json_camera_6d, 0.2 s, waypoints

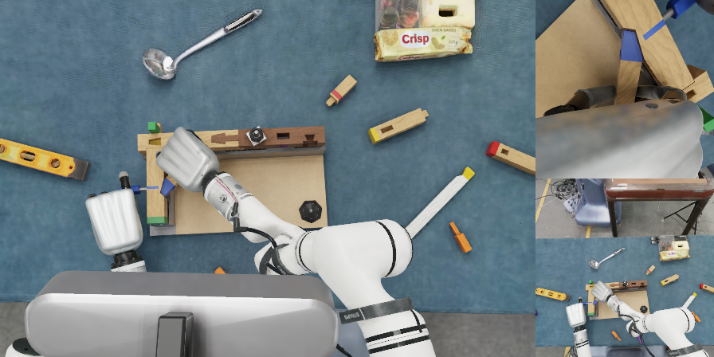R -154 -22 1067, -11 9 99, -82 -58 -4, 23, tips 4 99 116, -9 121 146, -17 78 93, -35 75 87, -51 83 81. L -261 23 1058, 4 -50 87, -16 -86 -49, 15, tips -3 92 114, 19 110 147, 18 81 75, 34 84 74, 51 87 68. Camera 1136, 0 -15 -99
{"right": {"position": [-0.154, -0.022, 1.067], "rotation": [-0.568, 0.812, -0.135, -0.816, -0.577, -0.036], "gripper": 0.023, "thumb": [0.004, 0.099, 0.116], "index": [-0.009, 0.121, 0.146], "middle": [-0.017, 0.078, 0.093], "ring": [-0.035, 0.075, 0.087], "little": [-0.051, 0.083, 0.081]}, "left": {"position": [-0.261, 0.023, 1.058], "rotation": [-0.987, 0.116, 0.114, -0.158, -0.859, -0.487], "gripper": 0.015, "thumb": [-0.003, 0.092, 0.114], "index": [0.019, 0.110, 0.147], "middle": [0.018, 0.081, 0.075], "ring": [0.034, 0.084, 0.074], "little": [0.051, 0.087, 0.068]}}

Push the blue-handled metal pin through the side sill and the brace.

{"right": {"position": [-0.154, -0.022, 1.067], "rotation": [-0.568, 0.812, -0.135, -0.816, -0.577, -0.036], "gripper": 0.000, "thumb": [0.004, 0.099, 0.116], "index": [-0.009, 0.120, 0.146], "middle": [-0.017, 0.078, 0.093], "ring": [-0.035, 0.075, 0.087], "little": [-0.051, 0.083, 0.081]}, "left": {"position": [-0.245, 0.022, 1.058], "rotation": [-0.987, 0.091, 0.133, -0.145, -0.863, -0.484], "gripper": 0.000, "thumb": [-0.003, 0.091, 0.115], "index": [0.019, 0.110, 0.147], "middle": [0.018, 0.080, 0.075], "ring": [0.034, 0.084, 0.073], "little": [0.051, 0.087, 0.068]}}
